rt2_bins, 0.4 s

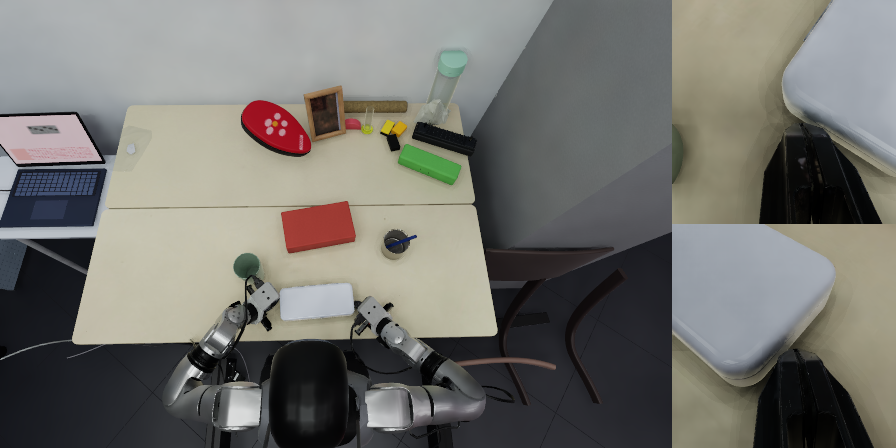R 227 -101 11, 60 59 -54, 72 -69 5, 0. L 238 121 17, 45 -49 -75, -76 -65 -3, 0. Camera 73 -30 1009, 36 -1 -93, 1 -100 1

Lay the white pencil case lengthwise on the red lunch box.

0 127 128 142 128 128 128 255 128 128 142 128 127 128 255
